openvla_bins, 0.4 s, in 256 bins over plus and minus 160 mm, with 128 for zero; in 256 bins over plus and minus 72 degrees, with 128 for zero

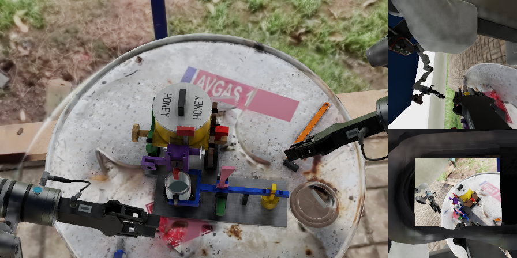R 158 33 725, -73 34 59, 52 -27 81, 19. L -69 148 723, 97 20 12, -21 53 82, 34. Camera 846, 0 -51 -86

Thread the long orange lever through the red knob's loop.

190 150 170 171 126 135 78 118 133 134 182 146 170 138
